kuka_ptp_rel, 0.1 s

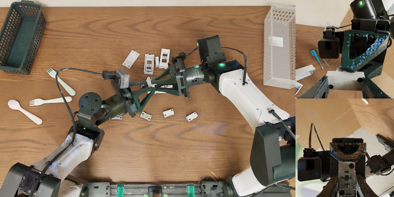R joints 16 100 68 -29 -78 62, 305 3 225, -15 97 -19, -50 -24 -83, 20. L joints -22 78 23 53 39 -32, 297 24 221, 51 -86 -4, -70 -44 56, 36. Camera 26 34 899, 33 -1 -94, -1 -100 1

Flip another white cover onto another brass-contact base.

R: GRIP(56.0)
L: PTP_REL {A1 0.09, A2 0.07, A3 0.31, A4 -0.27, A5 0.09, A6 0.01}
L: GRIP(30.9)
